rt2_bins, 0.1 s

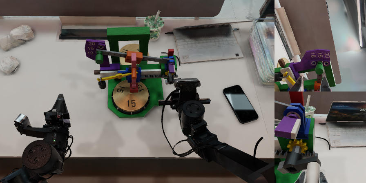R 437 -119 160, 96 15 -25, 15 -99 0, 15. L 278 230 285, 99 16 -3, 6 -19 98, 19. Camera 17 -5 862, 48 4 -88, 11 -99 1

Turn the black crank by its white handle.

0 128 127 126 128 128 128 255 128 128 128 128 128 128 203
